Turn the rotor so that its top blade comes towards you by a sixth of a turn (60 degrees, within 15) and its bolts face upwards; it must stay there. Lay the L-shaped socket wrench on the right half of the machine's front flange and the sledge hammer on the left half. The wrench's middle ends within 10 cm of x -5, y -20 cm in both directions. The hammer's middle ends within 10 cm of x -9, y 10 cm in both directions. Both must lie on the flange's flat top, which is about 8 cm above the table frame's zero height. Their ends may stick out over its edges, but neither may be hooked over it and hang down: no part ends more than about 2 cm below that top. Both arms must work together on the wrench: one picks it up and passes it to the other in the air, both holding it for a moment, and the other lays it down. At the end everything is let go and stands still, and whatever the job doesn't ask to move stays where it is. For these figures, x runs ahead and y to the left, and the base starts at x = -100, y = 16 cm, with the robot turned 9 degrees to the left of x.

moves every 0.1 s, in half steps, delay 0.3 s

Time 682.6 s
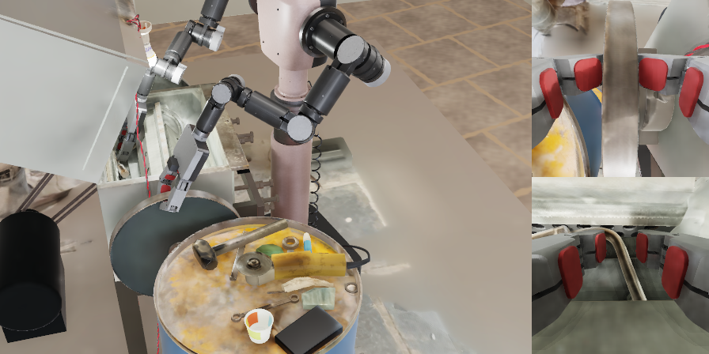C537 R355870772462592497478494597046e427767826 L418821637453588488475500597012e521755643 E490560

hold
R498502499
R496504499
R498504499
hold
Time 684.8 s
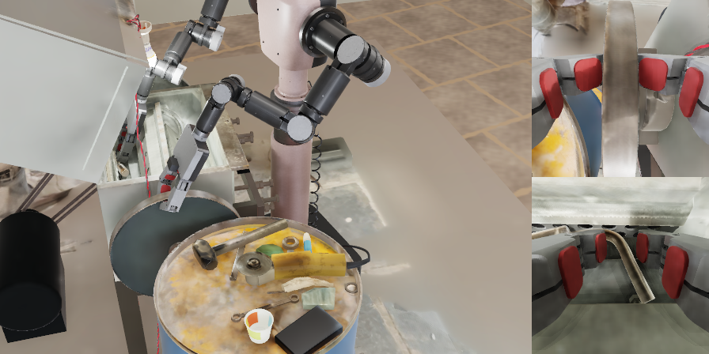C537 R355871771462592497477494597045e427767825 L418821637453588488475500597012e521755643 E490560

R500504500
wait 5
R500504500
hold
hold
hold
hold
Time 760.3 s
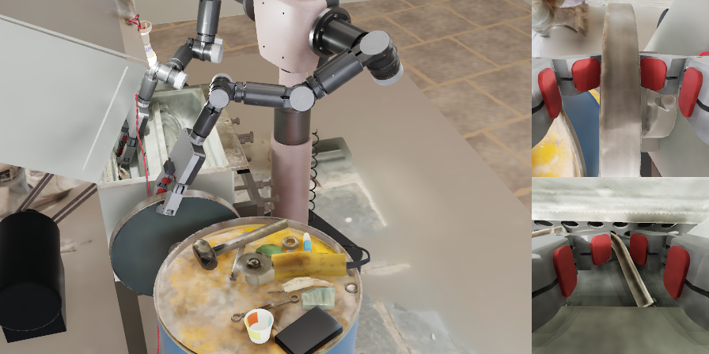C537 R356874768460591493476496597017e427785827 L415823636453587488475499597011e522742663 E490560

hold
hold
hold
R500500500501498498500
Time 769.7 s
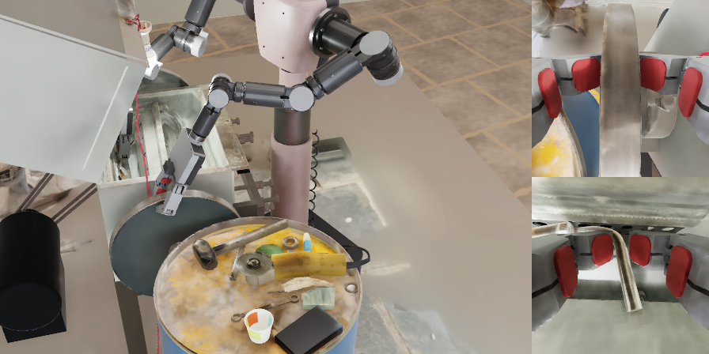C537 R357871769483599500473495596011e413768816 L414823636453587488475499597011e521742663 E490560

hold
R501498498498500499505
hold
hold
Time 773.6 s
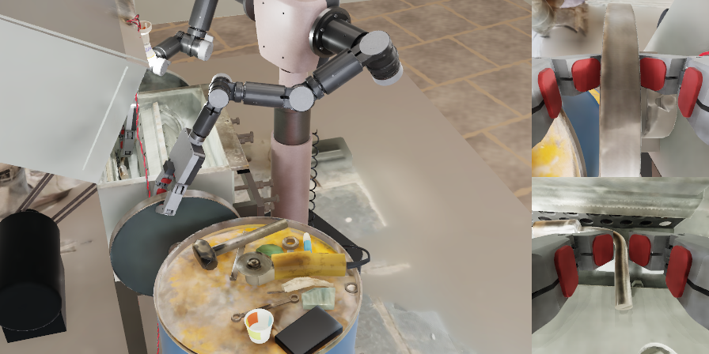C537 R359869770478598496473498596012e418776822 L414823636453587488475499597011e521742663 E490560

hold
hold
hold
hold
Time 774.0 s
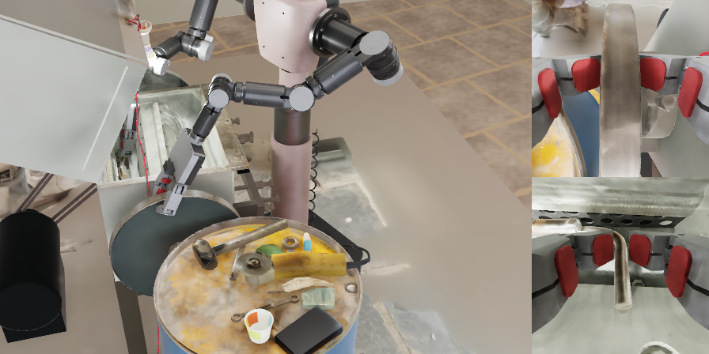C537 R360869770478598496473498596012e418777822 L414823636453587488475499597011e521742663 E490560

R500498500498500504500 L502500501
R500496500 L504498500
R502498501501500503500 L504498500501500503500e511520492
R500496500 L504498502e512522491
R500496500498500504500 L505500503
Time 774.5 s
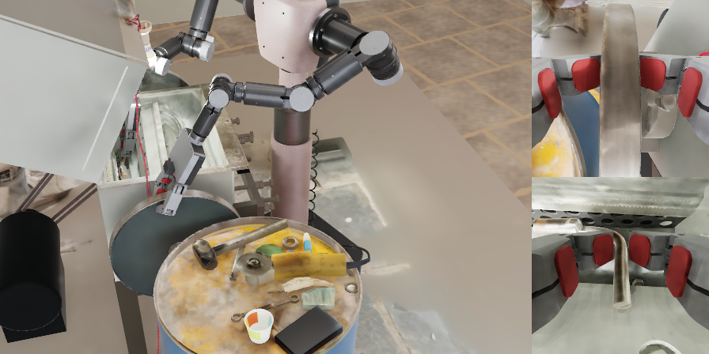C537 R360869770477597495473498596012e419778823 L414823636453587488475499597012e521742662 E490560

R498496499 L504498500499500502505
L504498500
R500496500500500504500 L504500500
R501494498 L504498500
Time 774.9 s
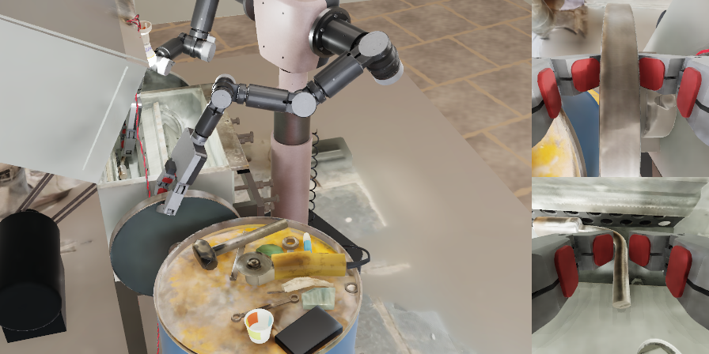C537 R360868770475597495473498596012e420779824 L415823637451586489476499597012e523746661 E490560

R501496498 L504498500
R498496499498500504500 L504500500
R498496499 L504498500
R501496498498500504500 L504498500
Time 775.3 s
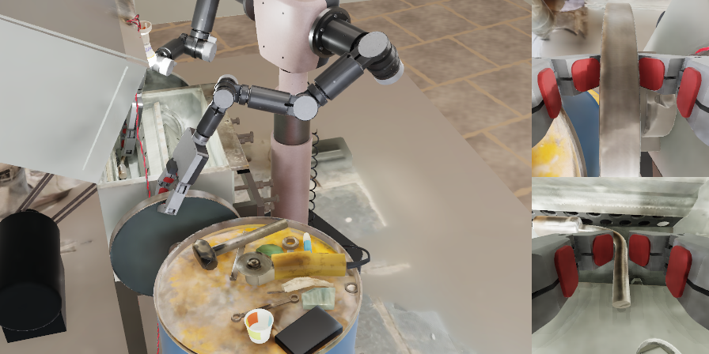C537 R360868771474596495473498596012e421780824 L416823637451586488476499597012e524748660 E490560

R499494497 L504498500499498502500
R501496498 L504498500
hold
hold
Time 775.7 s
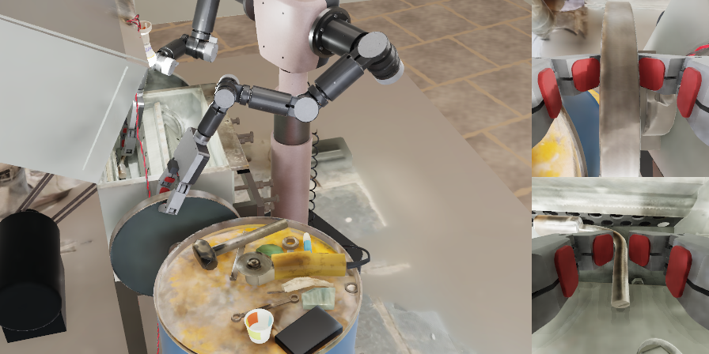C537 R360867770473596494473498596012e422781825 L416823637450586488476500597012e525749660 E490560

hold
hold
hold
hold
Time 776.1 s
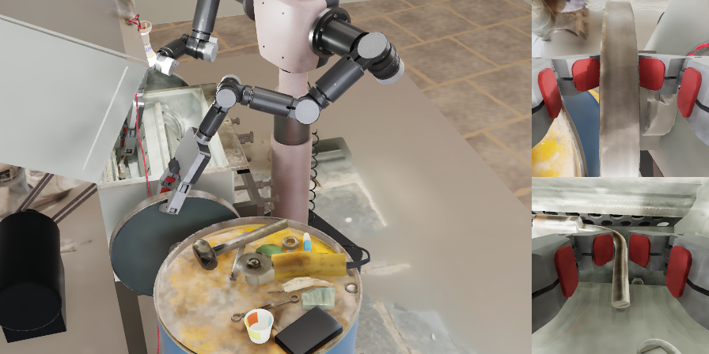C537 R360867771472596494474498596012e422781825 L417823637450586488476500597012e526751660 E490560

hold
hold
R499498497501500503500 L504500500
R498496499500500504500 L506498501
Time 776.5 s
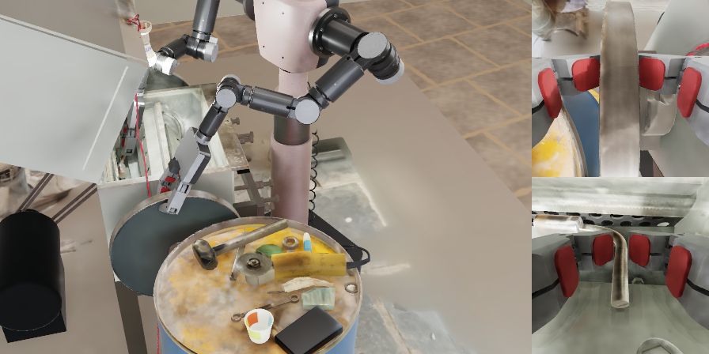C537 R360867770472596494473498596012e422781826 L417823637450586488476500597012e526751660 E490560

L504498500501500503500
R501496498499500502500 L504500500
R501496498500500504500 L507500499
R501496498 L506498501
hold
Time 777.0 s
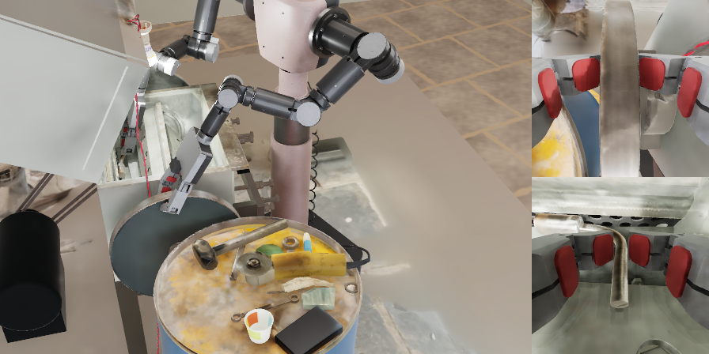C537 R360866771470595494474498596012e423782826 L418822637450585488476500597012e527752659 E490560

R498496499499500502500 L503500499501498503500
R498496499498500504500 L505500498
L507500499
L504498500
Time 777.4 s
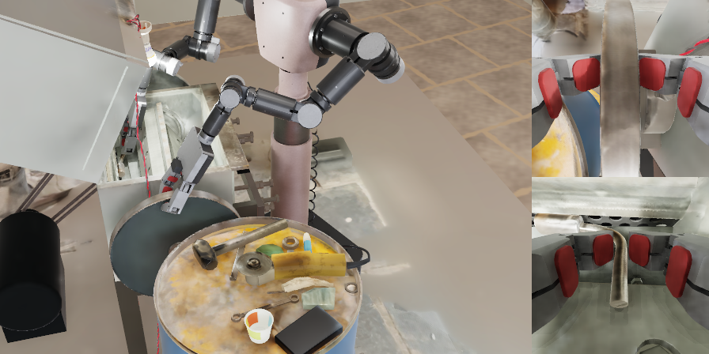C537 R360866771469595494474498597012e424783827 L418822637449585488476500597012e528754659 E490560

R499496497501500503500 L504500500499498502500
R499496497500500504500 L504500500
R501496498 L506500501
L504498500
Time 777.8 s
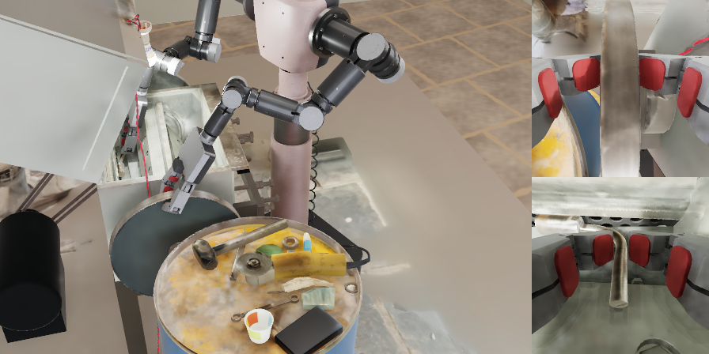C537 R360865771468594493474498596012e424784827 L419822638448585488476499597012e529756658 E490560

hold
R500498496
hold
hold
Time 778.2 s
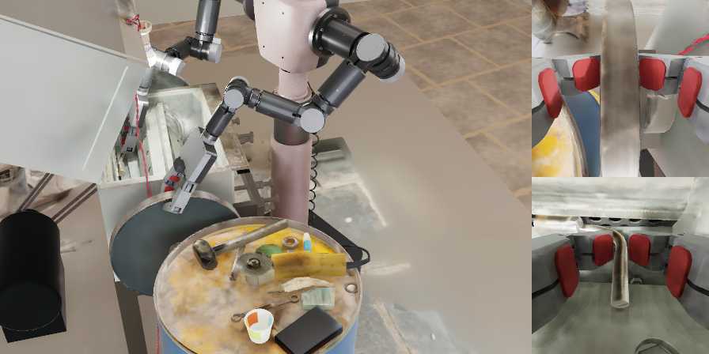C537 R360865771466594493474498597012e425784828 L420822638448584487476500597012e530757658 E490560

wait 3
R501500498
R503500499
R504500497501498498500
hold
R501498498499500497500
R503498499
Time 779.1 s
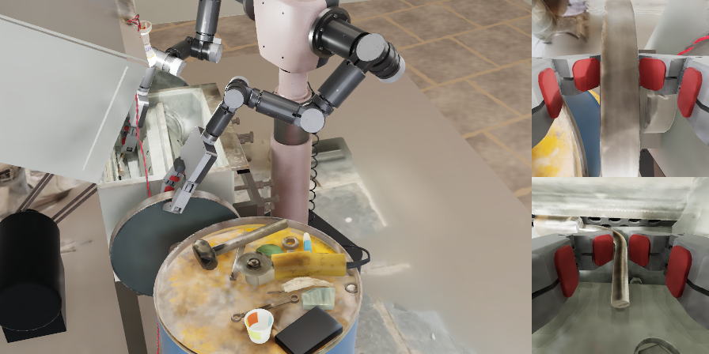C537 R360865771466594493474498597012e425784828 L420822638448584487476500597012e530757658 E490560

R503498499501498498500
R504500497
hold
hold
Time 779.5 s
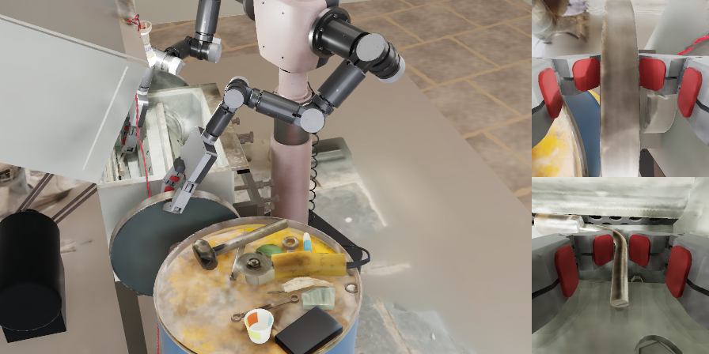C537 R361865771467594493474498597012e425784828 L420822638448584487476500597012e530757658 E490560

hold
L503500499501500503500
R499498497 L504500500
R499498497499500502500 L507500499
R501496498 L505498498
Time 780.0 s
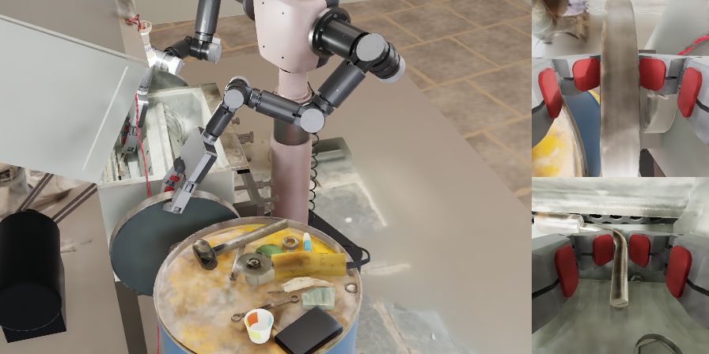C537 R361865771468594493473498596012e425784828 L420822638447584487476500597012e530757658 E490560

L506500501499498502500
R499498497501500503500 L504500500
R499498497 L504500500
R501496498499500502500 L507500499
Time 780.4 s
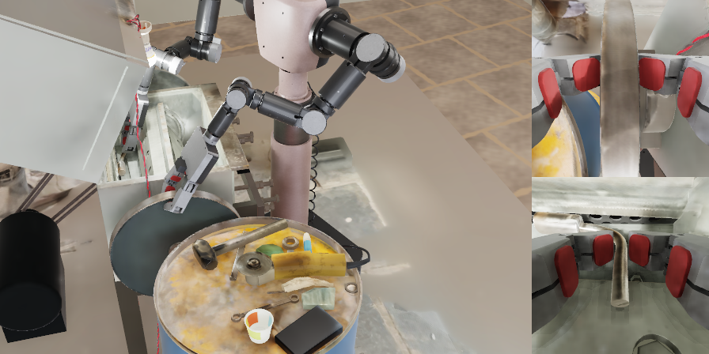C537 R361865771467594493473498596012e425784828 L420822638446583487476500597012e531759658 E490560

R499496497 L505500498
R499498497500500504500 L504500500501498503500
R499496497 L506498501
R502498496 L506500501
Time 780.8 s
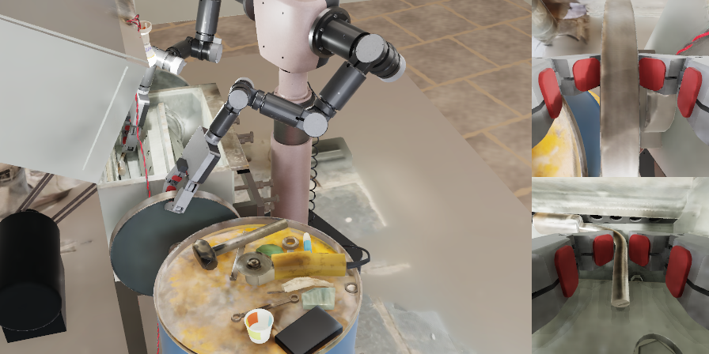C537 R361864771466594493474498596012e425785828 L421822638446583487476500597012e532761658 E490560

hold
hold
hold
hold
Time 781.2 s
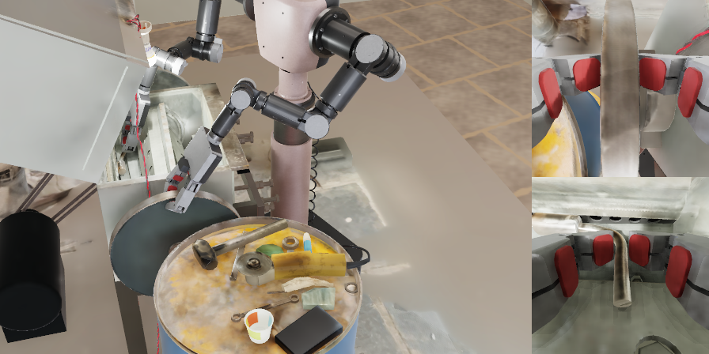C537 R361864771465593493474497596012e426785828 L422822638445582486476500597012e533762658 E490560

hold
hold
hold
R499498497 L505500498
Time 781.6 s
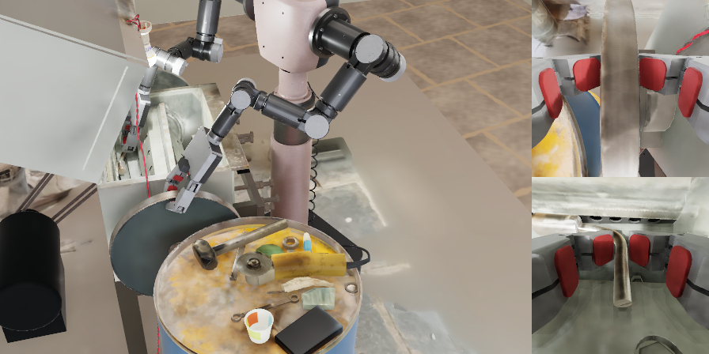C537 R361864771465593493474497596012e426785828 L422822638445582486476500597012e533762658 E490560

R499496497499500502500 L505500498501500503500
R501496498 L504500500
R501498498499498502500 L506500501
R499496497498498504500 L507500499
L507500499501498503500
R501498498501500503500 L506500501
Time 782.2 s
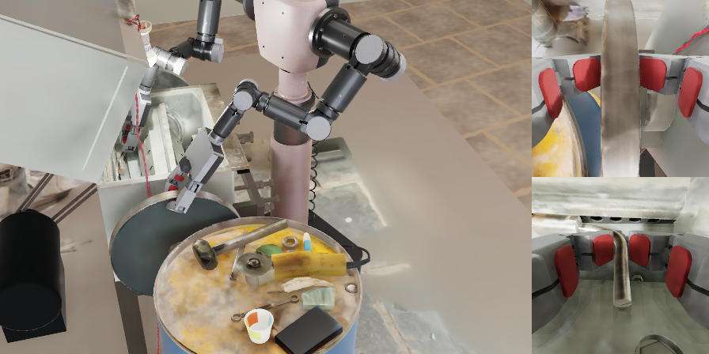C537 R361863771464593492474498597012e427786829 L422822638444582487476500597012e534763657 E490560

L506502501
R501498498 L505500498499498502500
R501496498499500502500 L505500498
R499496497 L506500501
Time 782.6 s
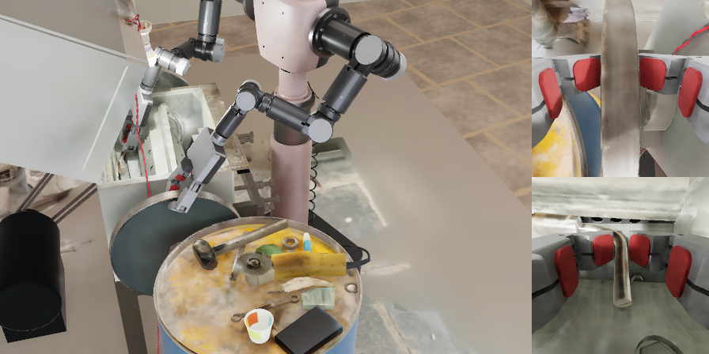C537 R361863771462592492474497596012e428787830 L423822639443581487476499597012e536765657 E490560

R501496498499500502500 L507500499501500503500
L505500498
hold
hold
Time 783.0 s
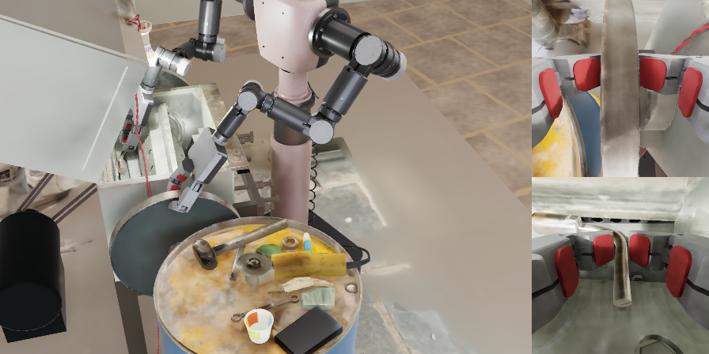C537 R361863771461592492474498597012e428787830 L424822639442580486476500597012e537766658 E490560

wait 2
R499496497500500504500 L509500500
R501494498498500508500 L512500502500498504500
R504494497499498506500 L512500502
R501494498499498506500 L513502500500498504505
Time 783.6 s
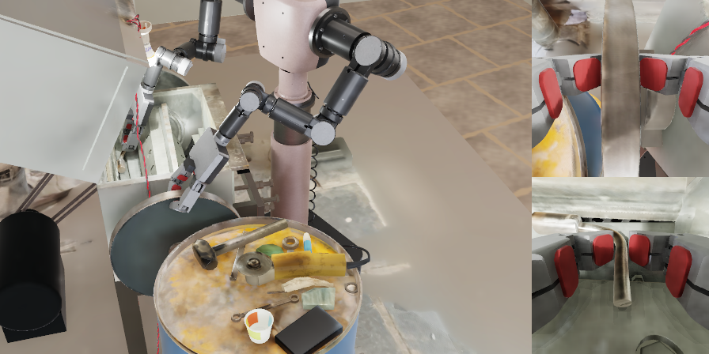C537 R361862771460591491474498597012e429787831 L424822639441580486476500597012e538768657 E490560

R499494497499500506500 L513502500500498504505
R503494499499500506500 L512502502501500503505
R502494496 L511502501
R502496496500500504500 L509502500499498502500
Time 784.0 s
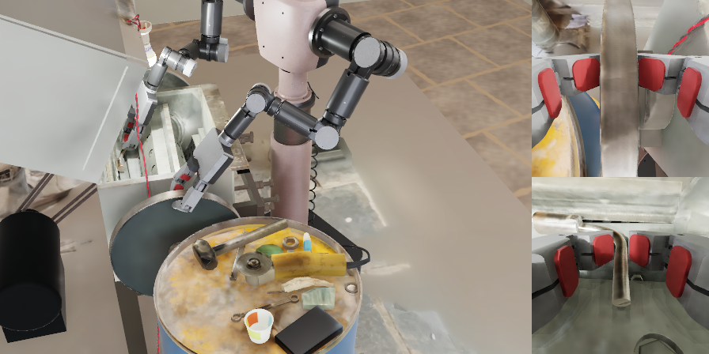C537 R361861771456589490474498597012e431789833 L426822640439578485476500597012e541771658 E490560

R500494496 L509500500498498504500
R502494496498498504500 L511500501
R502494496 L509502500
R501496498500500504500 L507500499501500503505
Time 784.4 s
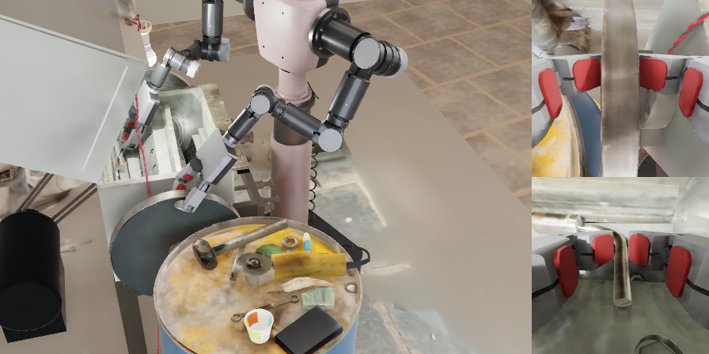C537 R361860771453588490475497597012e433790834 L428822640437576485476500597012e544774658 E490560

R500496496 L507500499
R502498496 L507502499
R499496497498500504500 L506500501
R500494496 L506500501499500502500
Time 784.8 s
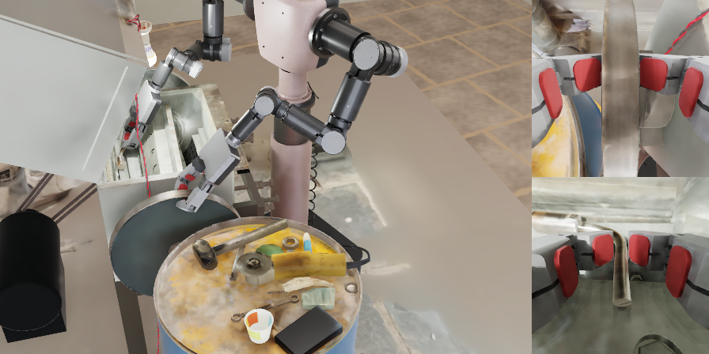C537 R362859771451587490474497597012e434791835 L429822640436575485476499597011e546776658 E490560

R502496496501500503500 L507502499
R501496498500498504500 L507502499499498502500
R502496496 L507500499
R502496496498500504500 L509502500501500503500
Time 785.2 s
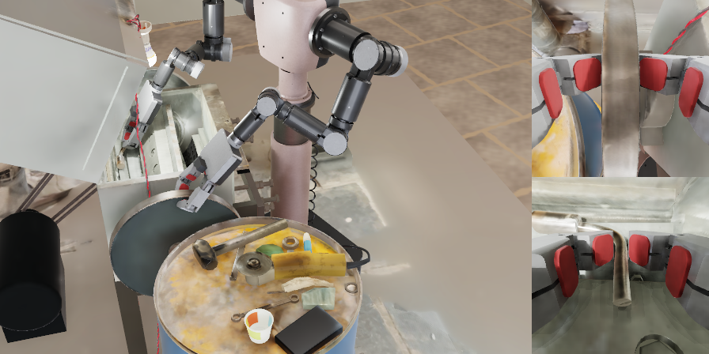C537 R362859771450586489475497597012e435791835 L430822640435575485476499597012e548777658 E490560

R499494497 L507500499
R499496497 L507502499
R500496496 L504502500
R500498496
